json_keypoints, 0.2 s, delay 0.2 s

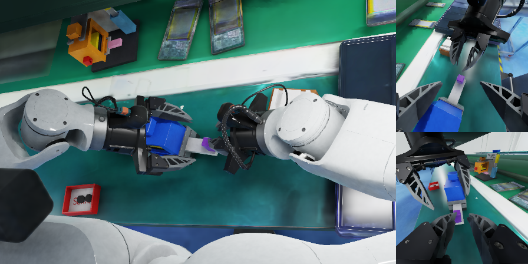R 300 43 87, 18 88 -45, 97 -24 -10, 27. L 284 98 104, 17 -60 -78, -96 -27 0, 78. Camera 19 -339 817, 32 48 -82, 17 -88 -45
{"right": {"points": [279.3, -62.2, 140.6, 277.5, 48.8, 89.3, 323.1, 37.3, 84.6]}, "left": {"points": [263.8, 170.8, 197.7, 237.2, 85.2, 104.1, 331.4, 111.3, 104.5]}}

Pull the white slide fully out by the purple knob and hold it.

{"right": {"points": [278.0, -47.6, 128.8, 267.4, 64.1, 80.3, 314.1, 58.8, 80.6]}, "left": {"points": [263.8, 170.8, 197.6, 236.6, 85.1, 104.1, 331.8, 111.5, 104.4]}}
